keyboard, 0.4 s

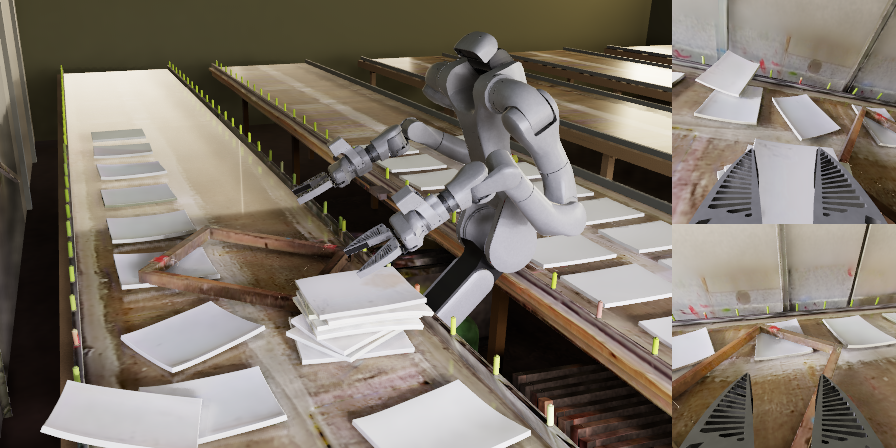R -111 671 2090, -86 47 -19, -19 4 98, 89. L 48 662 1559, -83 53 -15, -31 -23 92, 79. Camera 875, 0 34 94, 100 0 0

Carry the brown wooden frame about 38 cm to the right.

R> a46 f33 w33 i1 e7 l6 L> a74 f16 w7 k1 e12 l11 x32
